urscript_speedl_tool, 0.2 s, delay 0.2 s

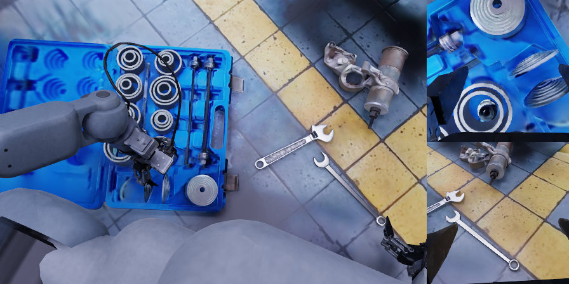R 448 967 37, 12 59 80, 99 -2 -13, 101. L -121 1071 165, 33 91 -23, -55 -1 -84, 87. Camera 1203, 0 98 22, 100 0 0

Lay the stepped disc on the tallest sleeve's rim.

speedl(in_tool([0.000, 0.000, 0.000, 0.00, 0.00, 0.00]), a=5) # right
rq_move(0) # right
speedl(in_tool([0.105, -0.028, 0.082, -0.17, 0.05, 0.37]), a=5) # left
rq_move(0) # left
